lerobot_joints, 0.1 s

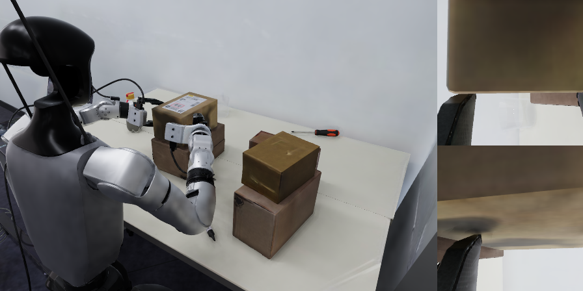R joints -37 -21 20 -1 -46 -3 30, 397 -3 172, 74 64 -18, 24 0 97, 52. L joints -39 59 -26 6 17 -17 -21, 401 131 173, 77 -58 -26, -31 1 -95, 53. Camera -273 -499 595, 73 46 -51, 53 -85 1
{"right_j1.pos": -37.4, "right_j2.pos": -20.9, "right_j3.pos": 20.2, "right_j4.pos": -1.3, "right_j5.pos": -46.1, "right_j6.pos": -3.1, "right_j7.pos": 30.0, "right_grip.pos": 64, "left_j1.pos": -39.1, "left_j2.pos": 59.4, "left_j3.pos": -25.8, "left_j4.pos": 5.8, "left_j5.pos": 16.8, "left_j6.pos": -17.0, "left_j7.pos": -21.0, "left_grip.pos": 65}

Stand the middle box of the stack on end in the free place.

{"right_j1.pos": -38.4, "right_j2.pos": -20.0, "right_j3.pos": 21.2, "right_j4.pos": -1.8, "right_j5.pos": -44.9, "right_j6.pos": -5.5, "right_j7.pos": 29.4, "right_grip.pos": 65, "left_j1.pos": -39.8, "left_j2.pos": 58.4, "left_j3.pos": -26.1, "left_j4.pos": 4.3, "left_j5.pos": 15.9, "left_j6.pos": -19.7, "left_j7.pos": -21.0, "left_grip.pos": 65}
